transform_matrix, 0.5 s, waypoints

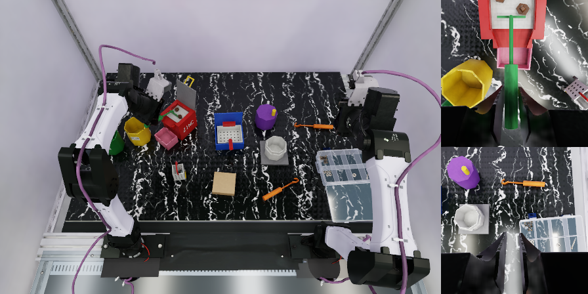R 296 -327 288, 81 0 -58, 1 -100 0, 11. L 396 254 165, 41 -32 -85, -62 -78 -1, 16. Camera -176 11 952, 51 1 -86, 0 -100 -1
right matrix: 0.582 0.005 0.813 0.296 0.003 -1.000 0.004 -0.327 0.813 0.000 -0.582 0.288; gripper: 0.011
left matrix: 0.666 -0.623 0.411 0.396 -0.534 -0.782 -0.320 0.254 0.521 -0.006 -0.853 0.165; gripper: 0.016

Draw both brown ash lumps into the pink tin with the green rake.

right matrix: 0.581 0.005 0.814 0.296 0.003 -1.000 0.004 -0.327 0.814 0.000 -0.581 0.288; gripper: 0.010
left matrix: 0.694 -0.604 0.391 0.378 -0.518 -0.797 -0.311 0.264 0.500 0.013 -0.866 0.155; gripper: 0.000
